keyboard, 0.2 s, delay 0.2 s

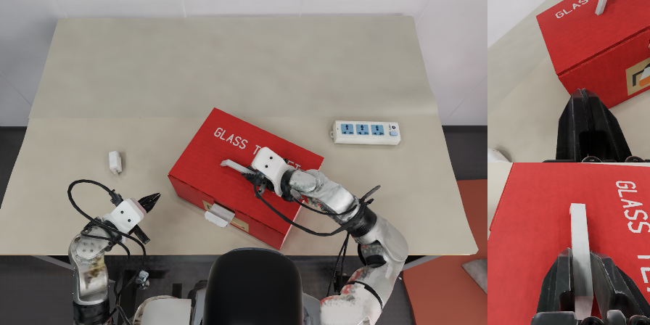R 2 722 321, -74 51 43, 46 -8 88, 13. L -193 714 260, 58 35 73, 64 37 -68, 0. Camera 876, -1 90 43, 100 1 0

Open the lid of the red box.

R> d5 r20 w9 k4 j2 x13 L> d9 r2 w4 i2 l3
